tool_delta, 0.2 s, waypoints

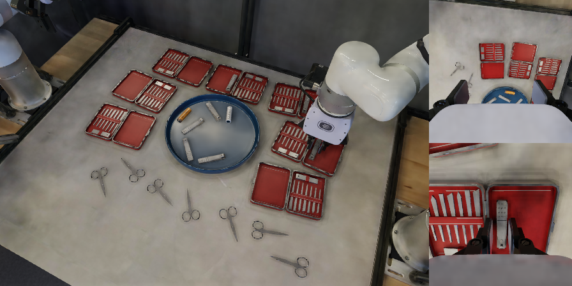R 255 678 440, 0 100 0, 88 0 -48, 20. L -294 366 541, -5 99 11, 34 -8 94, 89. Camera 703, -1 83 55, 100 1 0

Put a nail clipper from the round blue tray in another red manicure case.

R499501491500500500499
